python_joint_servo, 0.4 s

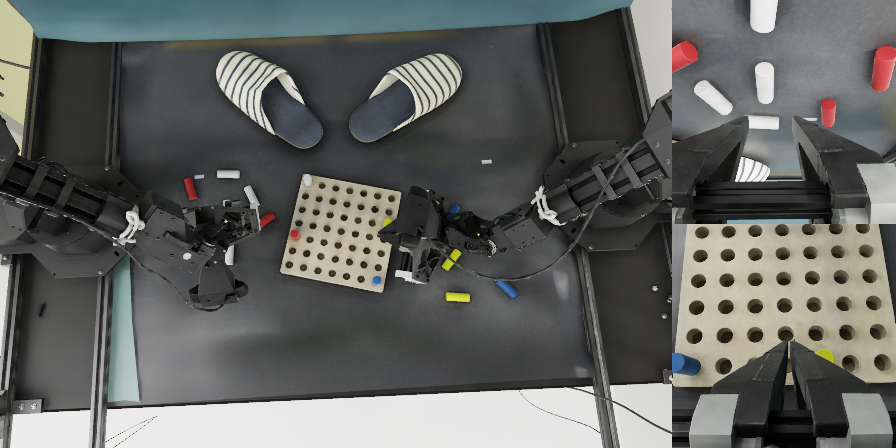R joints 21 10 48 72 -28 -43, -57 -66 46, 20 71 -68, 96 -27 0, 0. L joints -22 3 45 30 61 43, -1 221 54, 50 6 -87, -9 100 1, 31. Camera -219 23 875, 22 -1 -98, -5 -100 0
right.servo_j([0.372, 0.180, 0.830, 1.260, -0.484, -0.755])
right.gripper.move(0.000)
left.servo_j([-0.389, 0.060, 0.780, 0.529, 1.070, 0.754])
left.gripper.move(0.031)

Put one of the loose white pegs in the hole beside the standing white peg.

right.servo_j([0.388, 0.186, 0.808, 1.276, -0.492, -0.769])
left.servo_j([-0.402, 0.065, 0.783, 0.542, 1.059, 0.735])
left.gripper.move(0.030)
